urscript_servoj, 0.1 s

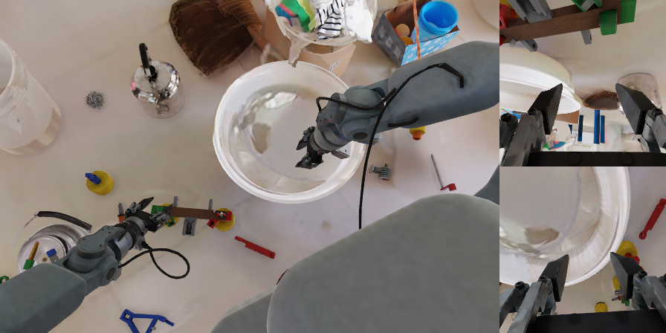R joints 54 35 -121 123 -95 33 -6, 342 -189 300, 16 23 -96, -86 52 -1, 49. L joints -28 -29 119 -104 102 9 3, 412 199 215, 43 -52 -74, 71 70 -7, 59. Camera 110 68 1198, 28 -14 -95, -44 -90 0
servoj([0.9357, 0.6125, -2.1182, 2.1523, -1.6616, 0.5709, -0.1020]) # right
rq_move(132) # right
servoj([-0.4853, -0.5047, 2.0787, -1.8115, 1.7854, 0.1575, 0.0502]) # left
rq_move(107) # left

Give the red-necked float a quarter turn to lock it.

rq_move(130) # right
servoj([-0.4986, -0.6596, 2.0570, -1.8052, 1.5722, 0.0675, 0.1424]) # left
rq_move(103) # left
